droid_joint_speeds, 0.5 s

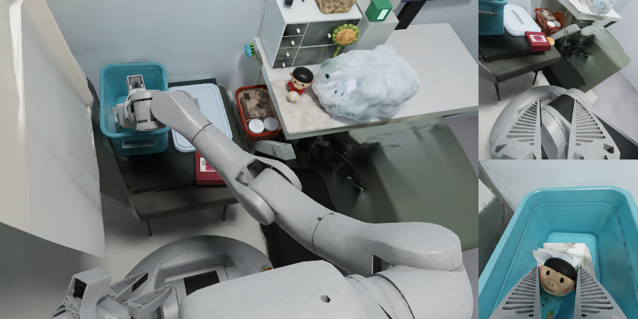R joints -12 14 -29 -55 50 -49 -44, 669 105 78, 54 14 -83, 8 -99 -12, 68. L joints 152 47 -48 -159 -55 28 -16, 147 107 191, 31 -65 -69, -59 -70 40, 61. Camera 37 58 982, 41 -23 -88, -25 -96 14

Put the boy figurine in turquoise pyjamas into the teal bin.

[0.06, -0.02, -0.10, 0.13, 0.10, 0.11, 0.01, 0.48, 0.04, 0.03, -0.02, 0.01, -0.02, -0.03, 0.03, 0.50]
